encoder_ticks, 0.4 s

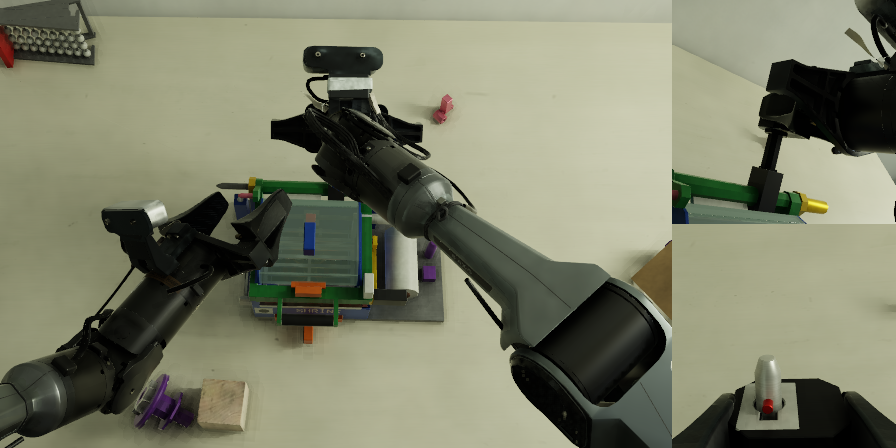R joints 42 118 -94 -36 45 60, 455 -32 155, 65 0 -76, 0 -100 0, 45. L joints -42 88 -25 -10 -48 -37, 320 74 198, 84 -51 -17, -29 -70 65, 99. Camera 3 2 849, 42 -3 -91, 0 -100 4
2522,3391,974,1642,2555,2734,45,1569,3044,1768,1932,1497,1626,99

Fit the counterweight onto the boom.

2522,3392,970,1652,2559,2726,70,1569,3044,1768,1932,1497,1626,99
